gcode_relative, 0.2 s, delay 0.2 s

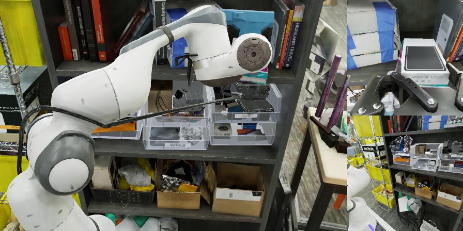R 544 -350 903, 93 -2 -37, -1 -100 1, 77. Camera -408 -273 1285, 82 12 -56, 15 -99 0

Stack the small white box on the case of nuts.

G91 G1 X0.1 Y0.7 Z0.1 A-0.1 B0.2 C-0.2 S36.6
